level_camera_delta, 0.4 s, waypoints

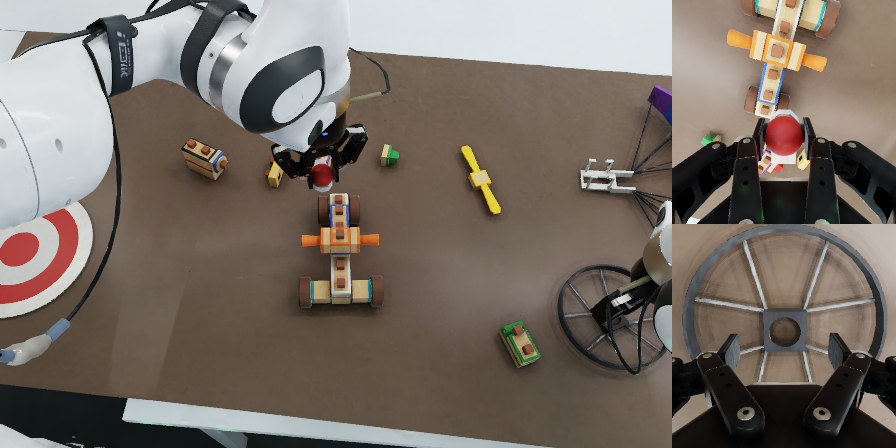R 450 816 301, 0 100 0, 92 0 39, 76. L -26 681 470, 1 100 -1, -96 1 -28, 38. Camera 859, -1 87 49, 100 1 0

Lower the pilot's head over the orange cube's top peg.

R500500500500500500501 L520505449502524501462
